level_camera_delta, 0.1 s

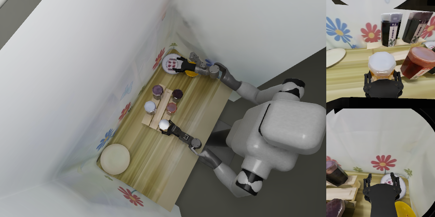R 87 1040 515, -89 29 36, 37 -1 93, 72. L 6 1166 116, -80 34 50, 53 0 85, 70. Camera 1259, 0 98 20, 100 0 0

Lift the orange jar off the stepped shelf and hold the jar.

L500500500500500500460
